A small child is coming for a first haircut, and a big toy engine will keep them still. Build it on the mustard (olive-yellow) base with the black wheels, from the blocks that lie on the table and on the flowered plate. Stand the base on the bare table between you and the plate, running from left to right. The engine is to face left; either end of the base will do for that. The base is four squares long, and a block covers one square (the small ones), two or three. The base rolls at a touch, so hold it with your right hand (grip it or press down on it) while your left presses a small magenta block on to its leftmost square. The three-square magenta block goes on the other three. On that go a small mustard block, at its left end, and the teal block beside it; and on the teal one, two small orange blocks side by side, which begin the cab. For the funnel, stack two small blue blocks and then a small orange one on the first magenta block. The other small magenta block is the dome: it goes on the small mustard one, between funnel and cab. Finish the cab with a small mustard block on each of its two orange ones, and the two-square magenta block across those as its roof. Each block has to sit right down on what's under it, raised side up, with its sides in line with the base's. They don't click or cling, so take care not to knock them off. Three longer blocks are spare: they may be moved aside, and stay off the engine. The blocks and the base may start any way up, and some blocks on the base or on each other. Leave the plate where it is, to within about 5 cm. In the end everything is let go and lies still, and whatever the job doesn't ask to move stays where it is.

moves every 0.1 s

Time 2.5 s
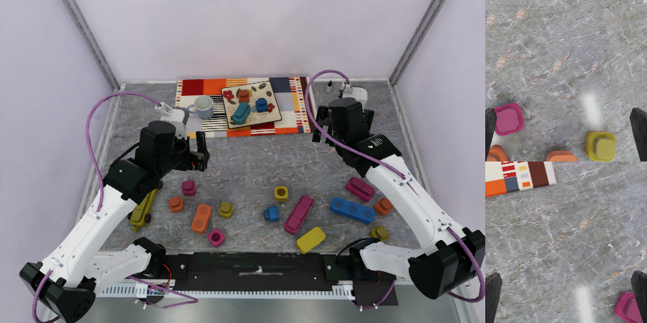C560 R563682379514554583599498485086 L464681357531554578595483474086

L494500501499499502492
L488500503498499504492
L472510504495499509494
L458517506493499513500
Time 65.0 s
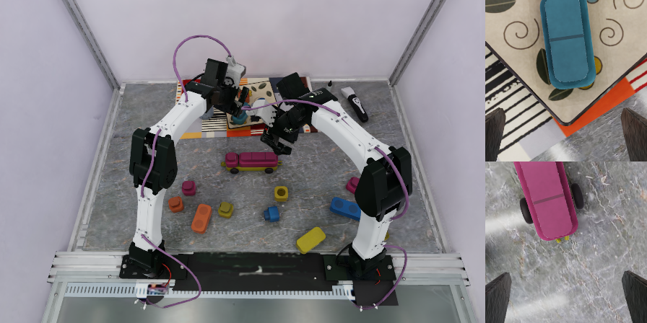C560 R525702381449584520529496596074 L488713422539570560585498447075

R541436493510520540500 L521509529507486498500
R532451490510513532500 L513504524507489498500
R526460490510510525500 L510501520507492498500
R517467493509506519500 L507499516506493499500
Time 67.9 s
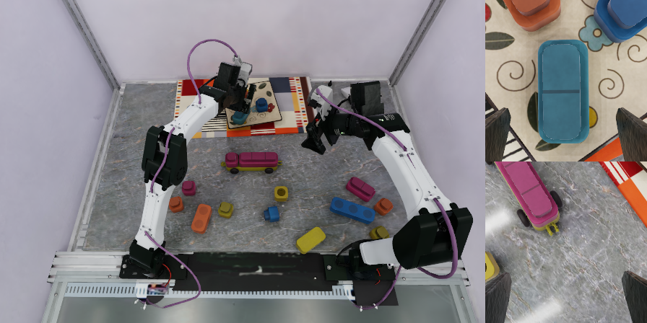C560 R541685376428556542550499587074 L494716430534565568590499456068

L501528507489498496500
L500535503487498496500
L499539498488499497500
L500534494490500498500
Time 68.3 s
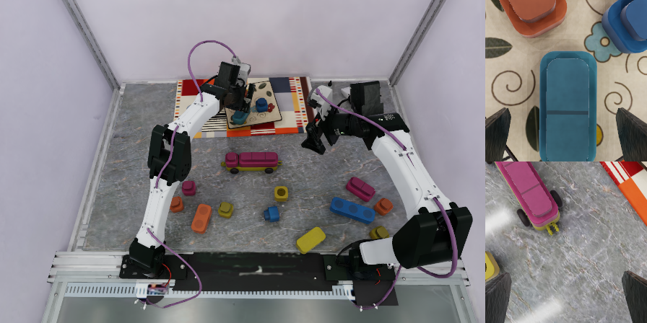C560 R541685376428556541550500587074 L494723433534568565591494459068

L502525496494501498500
L502522497496501499500
L502521498496500499500
L501523499496500499500
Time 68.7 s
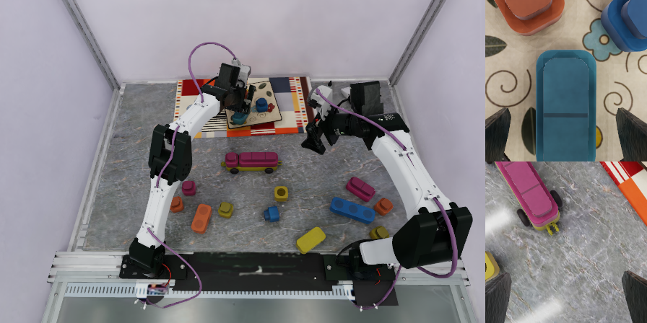C560 R541685376428556541550500587074 L494725433535569564591493458068

L501526499496500499500
L501526499496500499500
L501524499497500499500
L501522498497500499500
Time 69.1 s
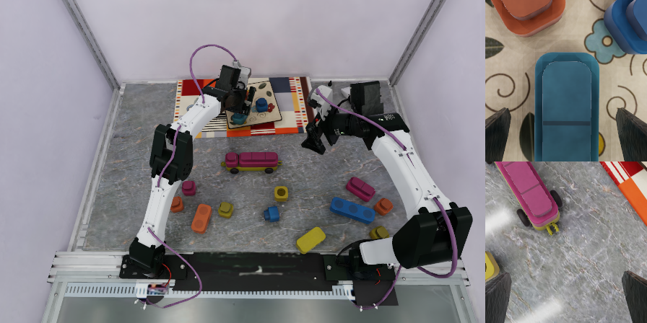C560 R541685376428556541550500587074 L495727434535569564591493458068

L501521497497500499500
L500521497496500499500
L500520496496500499500
L500519496496500500500
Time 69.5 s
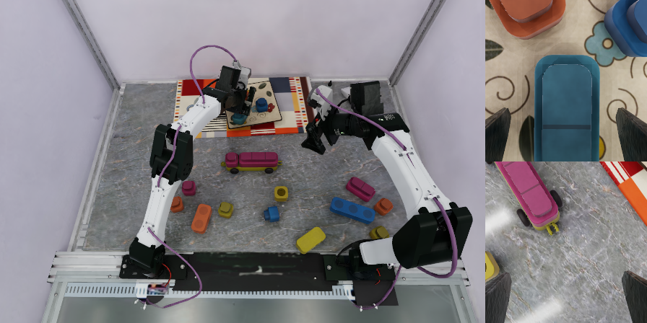C560 R541685376428556541550500587074 L495728434535568564591493459068

L500519496496501500500
L500519496496501500500
L500518496496500500500
L499513496497500500500
L499506498
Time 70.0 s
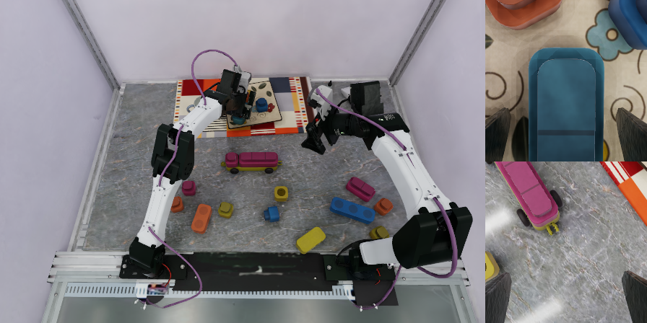C560 R541685376428556541550500587074 L495732433535571562591492459068

hold
L500496501
L499496501
L500497501
L500497501
L500497501
L500497501
L500497501
L500497501
L500497501
L500497501500500500460
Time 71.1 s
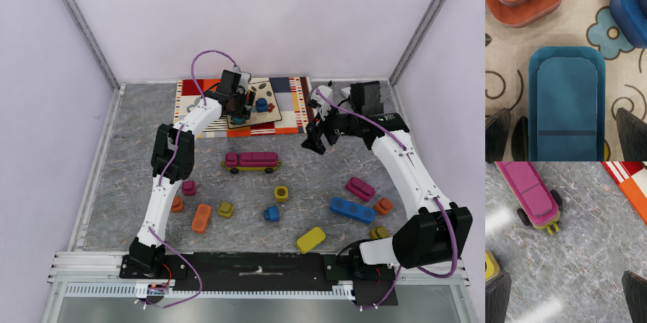C560 R541685376428556541550500587074 L495733433535571561591491459062

L500497501500500500460
L500497501500500500468
L500497501500500500484
L500497500500500500484
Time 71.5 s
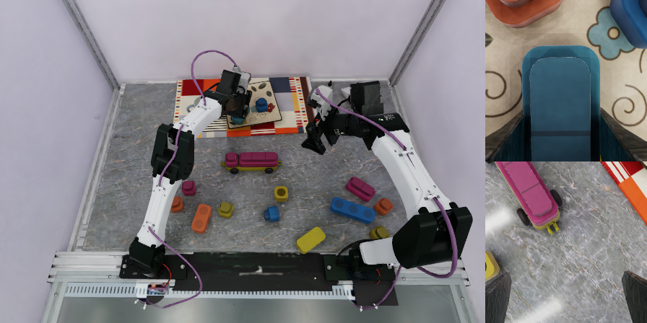C560 R541685376428556541550500587074 L495733433535571561591491459042

L501497500500500500484
L501498500
L500498500
hold
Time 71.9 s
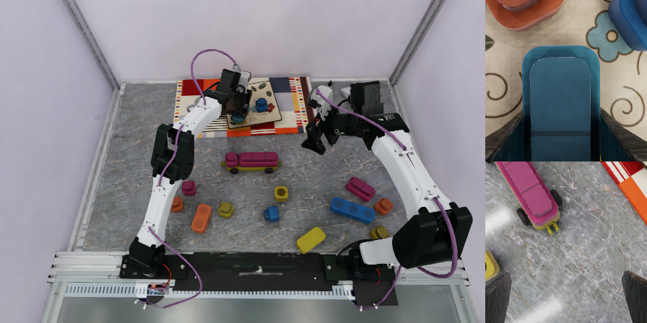C560 R541685376428556541550500587074 L495732433535571562591491459042

hold
L500496499501500500490
L500492499
L503481497502502499490
L506472494504503499490
L513458480505514500490
L520443466506525501490
